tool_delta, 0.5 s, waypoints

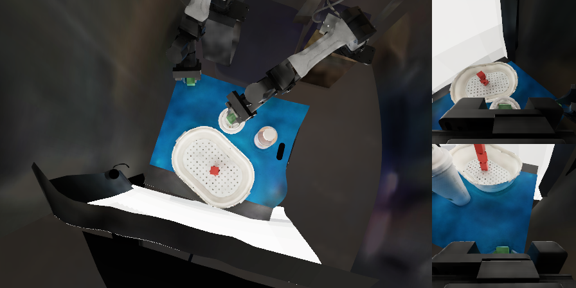R -98 1482 398, 1 74 -68, -100 0 -2, 37. L 51 1353 229, -68 56 -47, -57 0 82, 25. Camera 1505, 0 99 11, 100 0 0

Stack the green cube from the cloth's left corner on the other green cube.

R500500500501501501469 L491500502501497500526
